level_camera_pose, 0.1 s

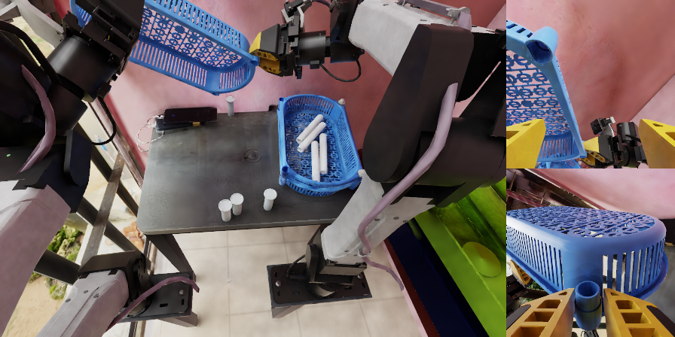R 20 230 467, -95 24 21, 31 85 43, 22. L -163 125 355, 35 -31 88, 56 -69 -46, 76. Camera 494, 4 80 60, 100 -5 0
R505557367405524521531585543022 L459531339535469588556431454076

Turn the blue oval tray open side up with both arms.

R505556368405524521531586540000 L458535348517466593551423463076
